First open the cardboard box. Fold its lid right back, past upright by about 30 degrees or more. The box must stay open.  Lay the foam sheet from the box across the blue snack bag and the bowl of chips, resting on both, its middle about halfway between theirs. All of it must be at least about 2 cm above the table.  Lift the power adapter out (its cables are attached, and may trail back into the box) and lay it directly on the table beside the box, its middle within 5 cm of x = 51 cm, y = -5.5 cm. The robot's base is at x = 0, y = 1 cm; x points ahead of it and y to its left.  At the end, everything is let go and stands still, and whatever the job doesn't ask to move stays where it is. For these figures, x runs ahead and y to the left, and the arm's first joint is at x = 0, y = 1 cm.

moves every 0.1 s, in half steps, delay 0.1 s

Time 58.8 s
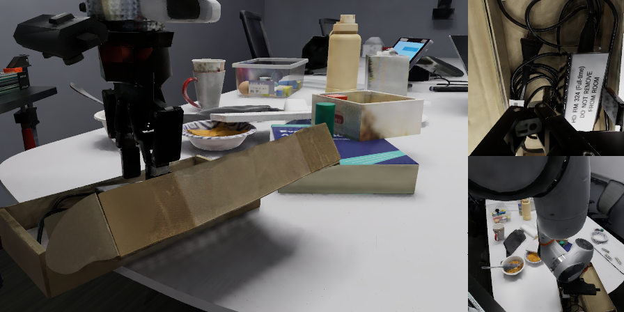C517 R474542358498600503437496577058e419381376

hold
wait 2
R497502500500504500500
R494504501500508500500
R494506501500508500500
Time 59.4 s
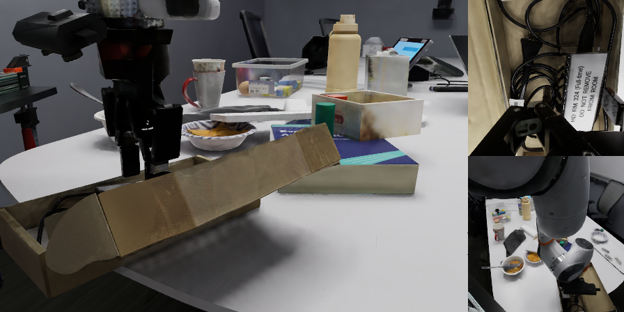C517 R474542358498600503437496577058e418380376

R497508500500506500500
R502510501
R504512501
R503514503
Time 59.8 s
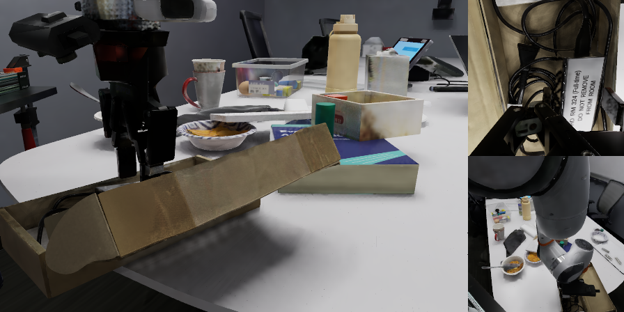C517 R473542358497600503438496578058e418380376

R502516504
R501520506
R503524505
R505528504
R505530504
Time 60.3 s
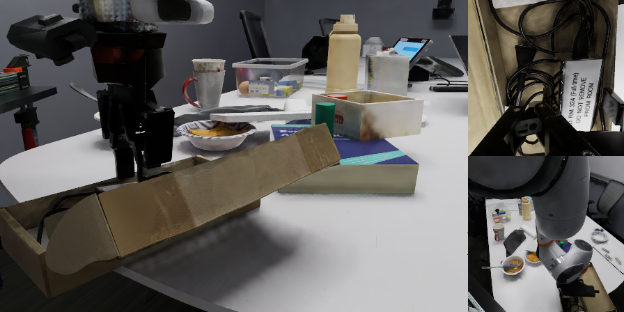C517 R472543358498600503438496578058e419381376

R506534502498504499500
R506538502497504497500
R506542505495502496500
R505542507
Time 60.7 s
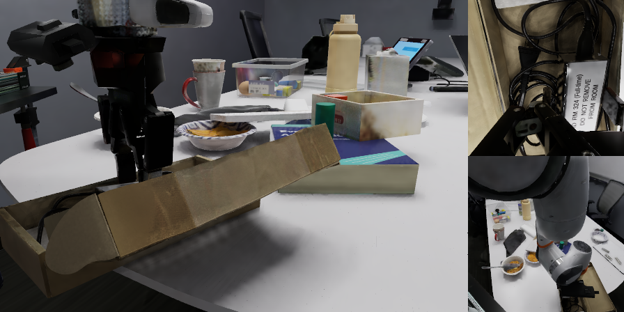C517 R473544357499600501439499579058e420382376

R502538507
R499536507
R498534509
R498534509
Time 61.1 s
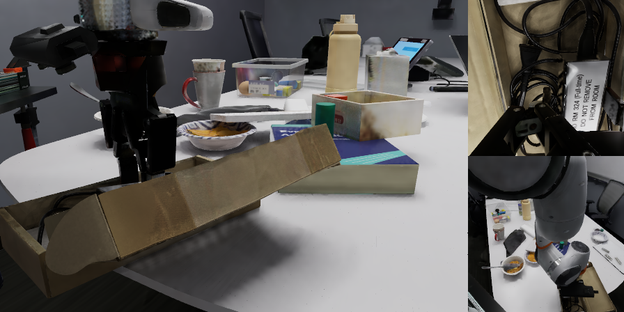C517 R474545357501600500438501579058e421382377

R498532509
R498532509
R496532507
R496530507
R499522504
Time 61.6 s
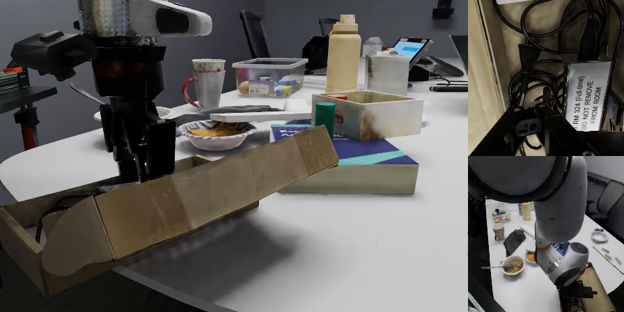C517 R473547358501600500439500579058e422383377

R503510500
R506502499
R504502498
R504502498
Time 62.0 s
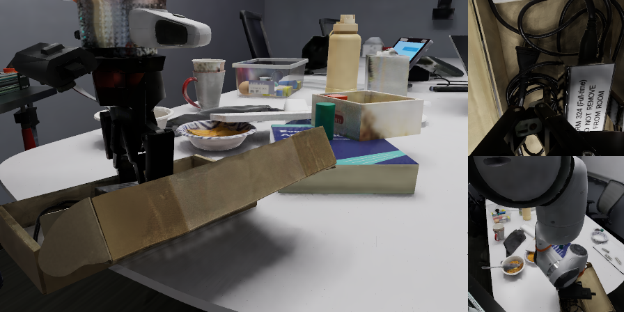C517 R473549358500600500439500579058e423385376

R504502498
R504502498
R504502498
R504502498
R504502498
R504502498
R504502498
R504502498500500500460
R504502498500500500460
R505500497500500500460
R507496495500500500460
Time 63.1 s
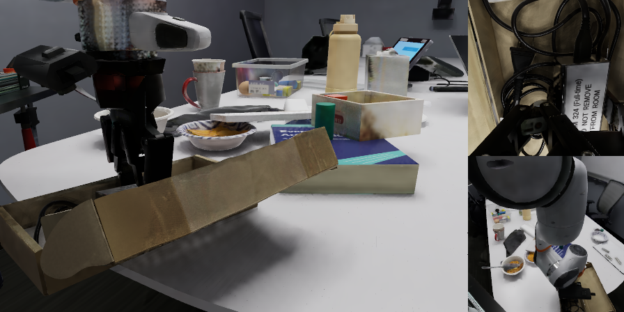C517 R472549359500600500439500579050e423385376

R507496495500500500460
R507496495500500500460
R507496495
R507496495
R507496495
R507496495
R507484495
R507472495
R507456495
R507440495
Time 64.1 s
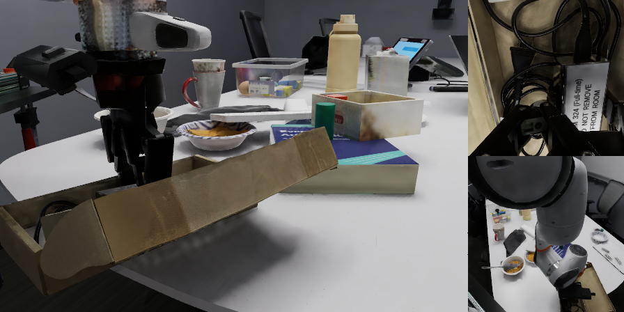C517 R472549359500600500439499579050e423385376

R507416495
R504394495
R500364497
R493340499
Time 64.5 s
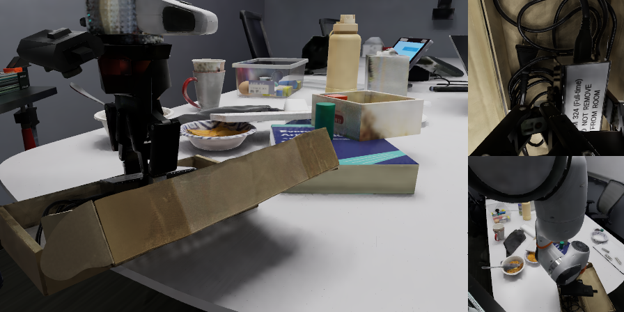C517 R475544358500600500439499579050e420382377

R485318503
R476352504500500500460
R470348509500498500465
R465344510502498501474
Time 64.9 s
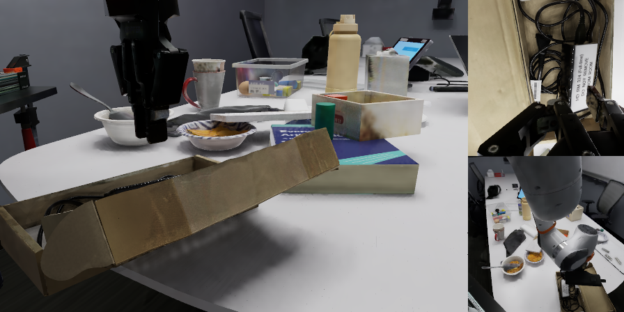C517 R478525357500600500440500580022e410371382

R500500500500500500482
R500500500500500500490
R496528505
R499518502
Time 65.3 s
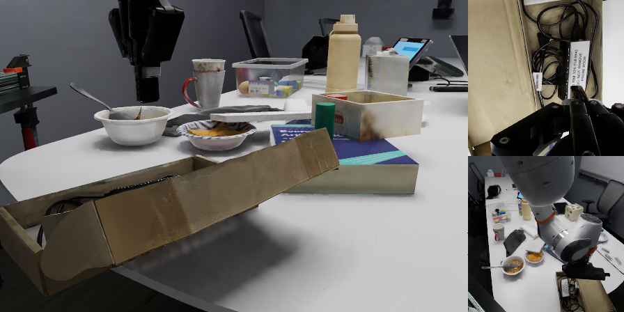C517 R477518357500600500441500581000e405366385

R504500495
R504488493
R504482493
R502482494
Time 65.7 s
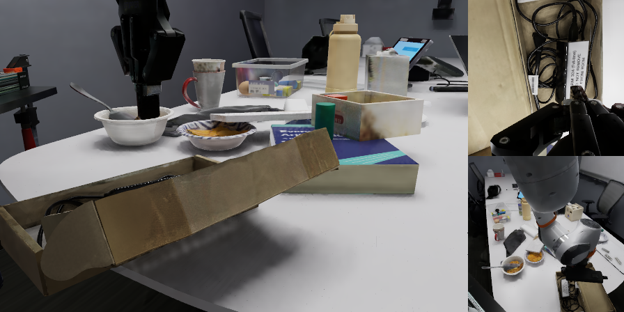C517 R477521357499600501441498581000e407368383

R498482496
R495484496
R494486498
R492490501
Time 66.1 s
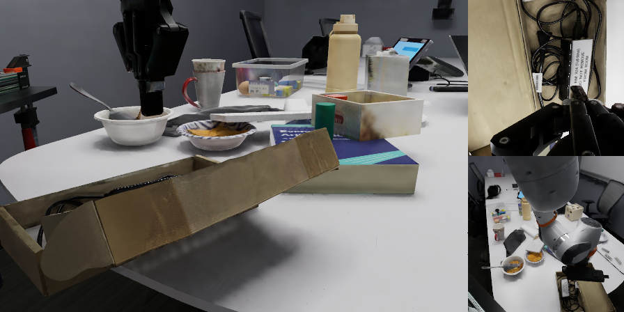C517 R479520357500600500441500581000e407368383

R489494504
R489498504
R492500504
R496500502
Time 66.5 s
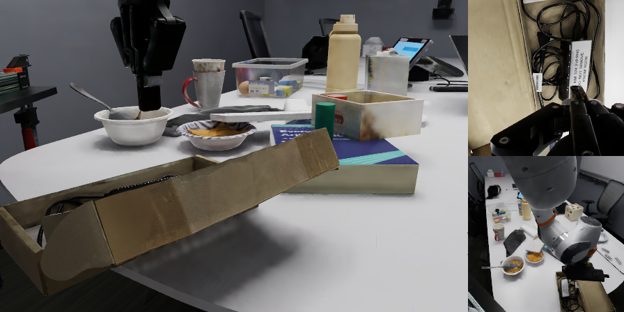C517 R478519357500600500441500581000e406367384

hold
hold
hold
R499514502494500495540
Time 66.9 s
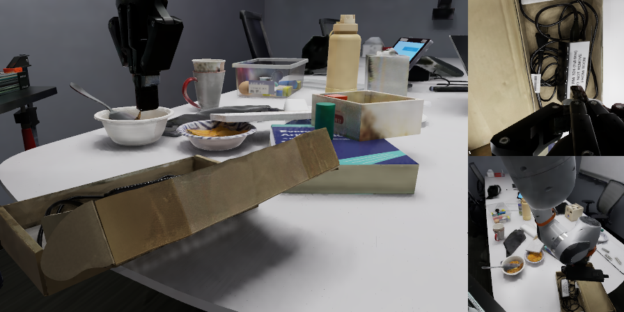C517 R477519357500600500441500581000e406367385

R497528503486500489540
R494548508477500481540
R492562516474500478540
R493556521480500483537
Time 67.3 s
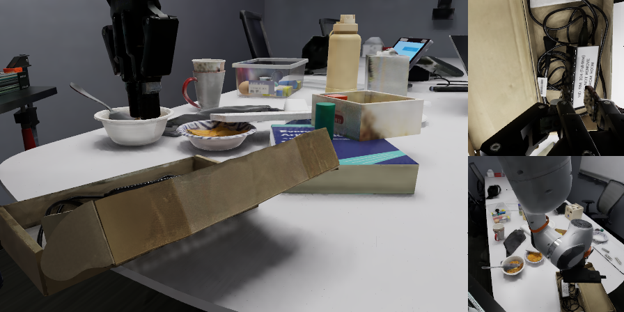C517 R476522356507599491440511579026e408367387

R496554520483502486527
R502548510483502486518
R503546503482502488509
R503544500483500489500
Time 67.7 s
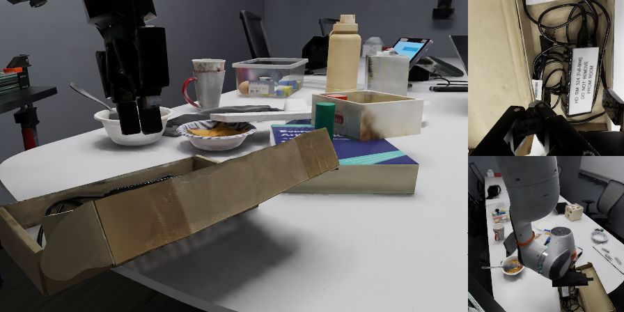C517 R475528359515597482442523578058e417371396

R503536497488500493500
R505532491488500493500
R504528485488502493500
R503528484488502493500
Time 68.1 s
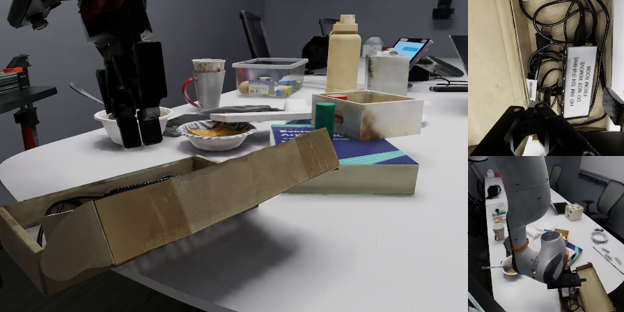C517 R474532361519595477442530576058e425376406

R502530488485502493500
R502530488487502494500
R503524490488502495500
R506518487493502496500
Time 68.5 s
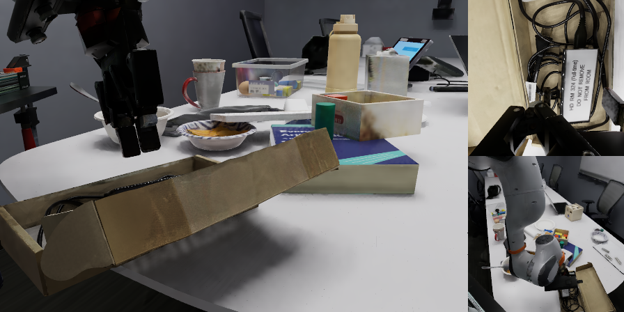C517 R474534361522594473444535575058e429381412

R506512484494502498500
R507508482
R508506481
R508506484
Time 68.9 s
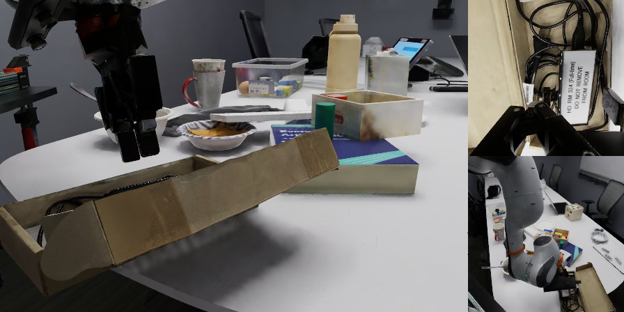C517 R473535361523593472444536575058e431383415

R509508486
R508508491
R508506494
R505502497
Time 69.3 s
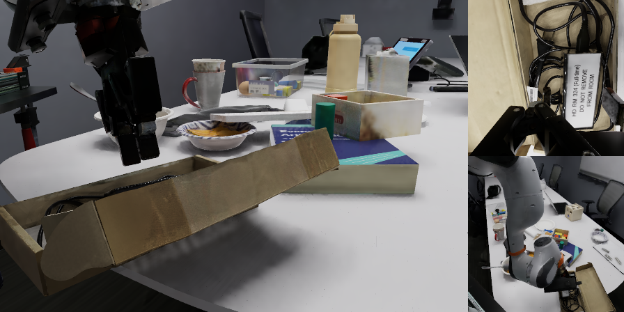C517 R474536360523593470445538575058e432384415

hold
hold
hold
hold
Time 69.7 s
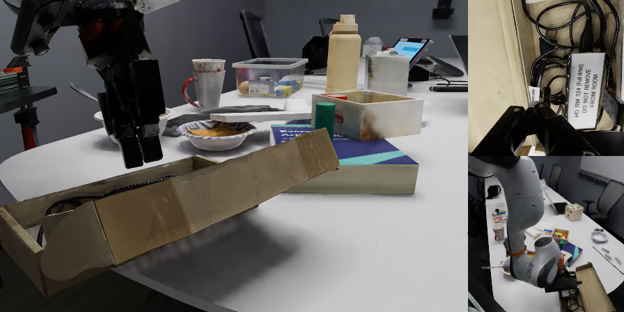C517 R475536359523592470445538574058e433385415

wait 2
R499502502504500508500
R497508500507500514500
R497512500512502523500
R499512502517502530500
R504504498517502527500
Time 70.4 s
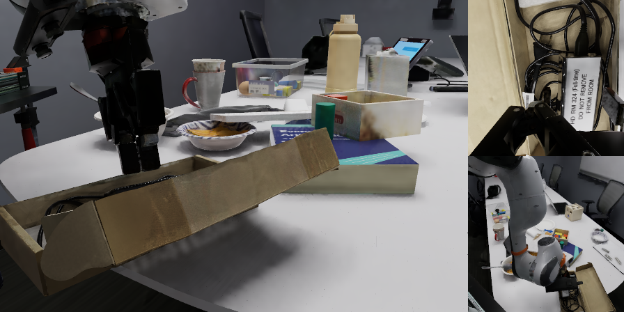C517 R474539359516594471443533576058e432385412

R505496497514502524500
R503500497510500516500
R500508503507500511500
R499516504506498508500
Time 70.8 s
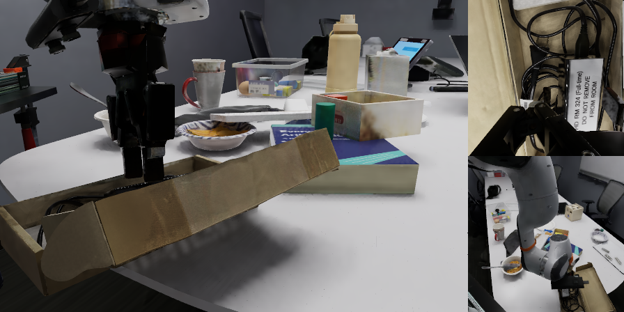C517 R475541358506597477442522578058e429381401

R496520505505498507500
R499522502503498505500
R500524497496498502500
R501524496491498498500
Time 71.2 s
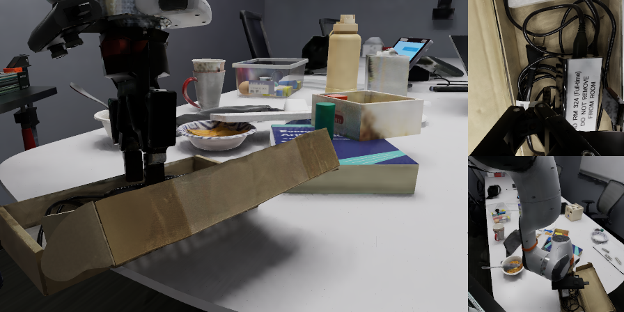C517 R474543358505598479442520579058e430382400

R503522497482498490494
R503522500474500481494
R500520503471502479495
R497524500468504479500
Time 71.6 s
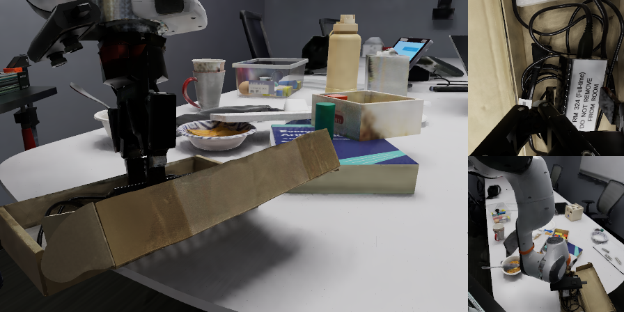C517 R475543358511595471442530576052e434387409

R497524497476504485500
R496520492486502491500
R492520491494502498500
R488518490
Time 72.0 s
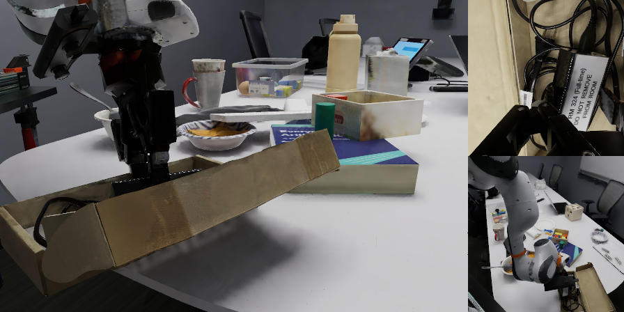C517 R477544359518590460444543571052e438396428

R488516493
R489514494
R491514495
R491514495
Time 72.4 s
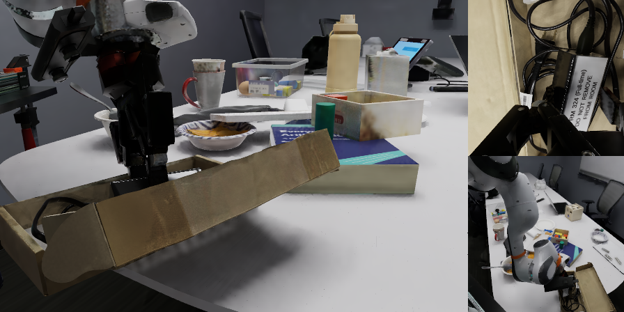C517 R476545358519590460445543571052e438398428

R491514495
R491512498
R497508503
R501504508
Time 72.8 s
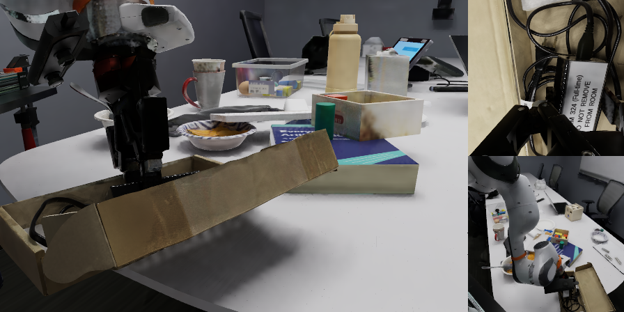C517 R475546357518590459446544572052e439399428

R501504508
R501504508
R501504508
R501504508
R501504508
R501504508
R501504508
R501504508
R502506507495504496500
R502506507491508492500
R503508505485512487500
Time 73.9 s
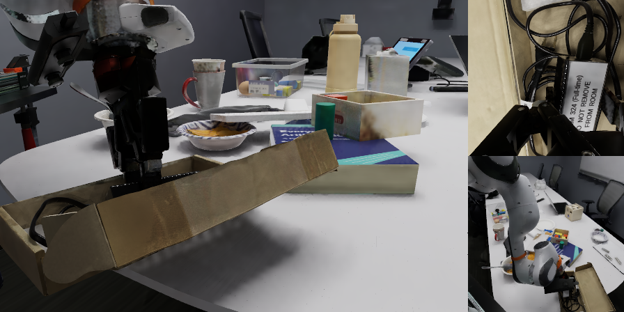C517 R475546356518589459447544572052e439399429

R503510505480514486500
R503512505483508489460
R504514508488504493460
R504516508493502496460
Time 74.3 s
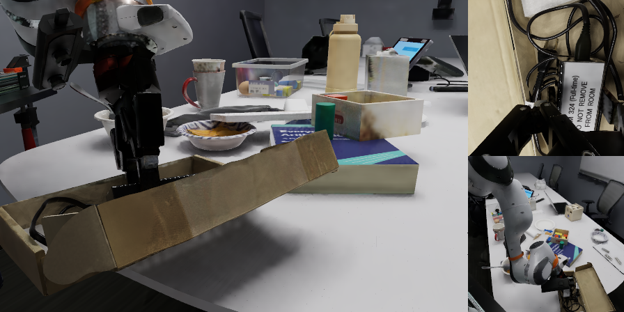C517 R475545356520585452453551572048e438403437

R503516505497500497460
R503518505498500499460
R503518505498500499460
R503518505
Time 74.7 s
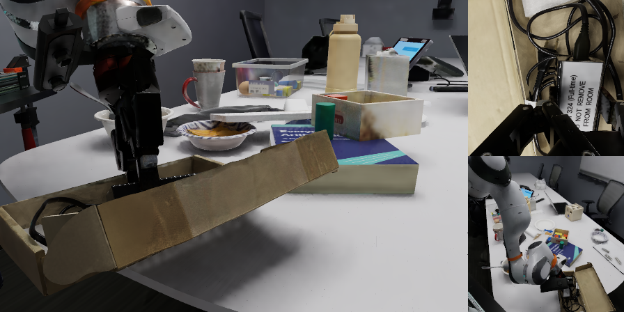C517 R475545356520585451454553572046e438404439

R503518505
R503518505
R503518505
R503518505
R503518505
R503518505
R503518505
R503518505
R503518505
R503518505
R503518505
R503518505
R503518505
R503518505
R503518505
R503518505
R501514506505500504490
R499508507511498509490
R496504507521498515490
R492498509527498520490
R491496511534496525490
R489494514538492529490
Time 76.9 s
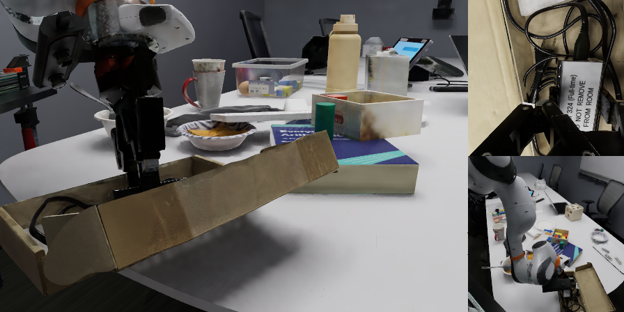C517 R475545356517589457452545575046e438399429

R486494517541488532490
R483496520541486532490
R482498522538486529490
R482500522532486527490
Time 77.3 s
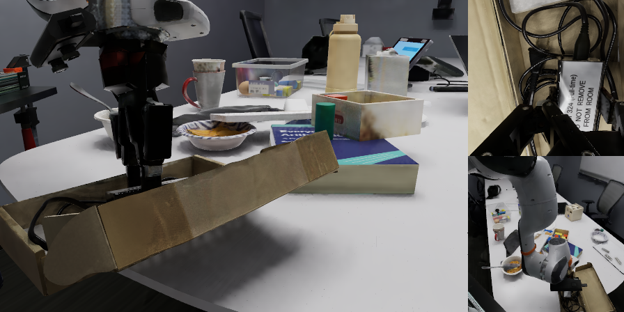C517 R475545357506597476445523580046e433386402

R484502523520488519490
R485504521513490513490
R485506521505490509490
R485504521504492508490
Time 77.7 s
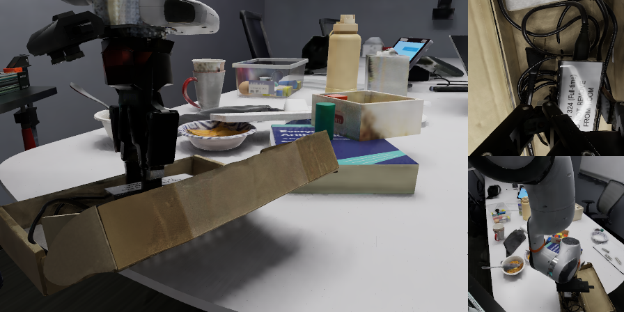C517 R474545357500599487442511581046e426382387

R485504521502492507490
R486504520502492507490
R486504520502492507490
R485504518502492507490
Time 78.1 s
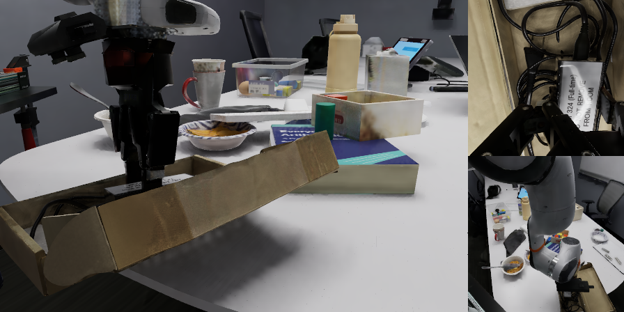C517 R474545357499599487442510581046e426382386

R486504517502492507490
R486504517502494507490
R487504515501494506490
R487502515501494506490
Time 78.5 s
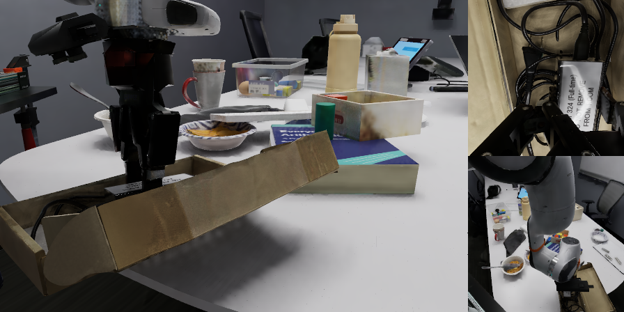C517 R474545358499599487441510580046e426382386

R487502513502494504490
R487502513502494504490
R487502513502496504490
R488502511502496504490
R488502511
